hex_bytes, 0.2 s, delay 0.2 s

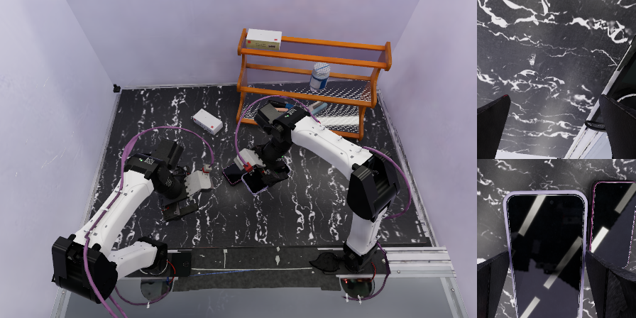R 44 812 415, -48 83 -28, -53 -2 85, 77. L -224 831 331, 24 97 6, 27 -1 -96, 91. Camera 940, -3 86 51, 100 4 0

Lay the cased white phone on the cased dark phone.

7CE9A98D983C7F5805469800800800800800800000
